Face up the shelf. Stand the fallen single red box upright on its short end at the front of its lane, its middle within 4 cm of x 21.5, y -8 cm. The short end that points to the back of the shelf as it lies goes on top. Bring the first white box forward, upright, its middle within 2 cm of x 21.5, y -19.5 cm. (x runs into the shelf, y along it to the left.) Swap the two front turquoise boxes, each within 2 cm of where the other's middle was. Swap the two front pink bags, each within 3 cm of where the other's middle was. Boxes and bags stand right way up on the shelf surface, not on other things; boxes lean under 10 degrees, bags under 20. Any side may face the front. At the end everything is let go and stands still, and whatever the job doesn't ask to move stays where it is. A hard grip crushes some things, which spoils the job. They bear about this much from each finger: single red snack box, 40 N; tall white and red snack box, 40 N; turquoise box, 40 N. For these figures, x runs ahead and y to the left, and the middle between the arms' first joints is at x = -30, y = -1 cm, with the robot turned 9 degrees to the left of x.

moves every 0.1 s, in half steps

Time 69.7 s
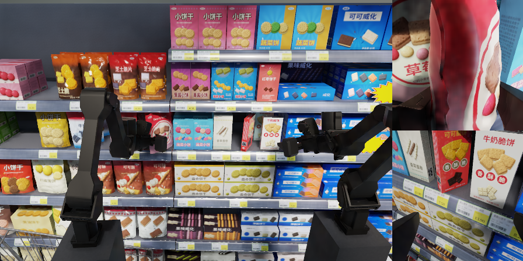C523 R585611475453534582587502549086 L464622512551520584586497449039

L486502423
L483500397
L484498389
L487500401
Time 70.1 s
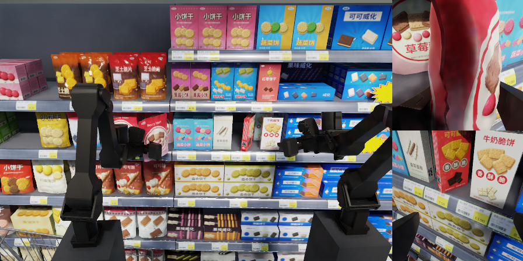C523 R585611475453534582587502549086 L460622492550520584586497449039

L490500432
L496500470
L500498494
hold
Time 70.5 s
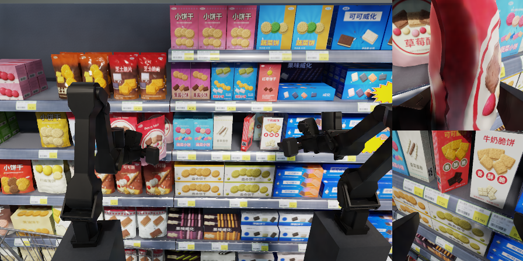C523 R585611475453534582587502549086 L459621486550520584586497449039

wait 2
R500500500498498498500
R496498504
R488494509496496496500
R483494513494492492500
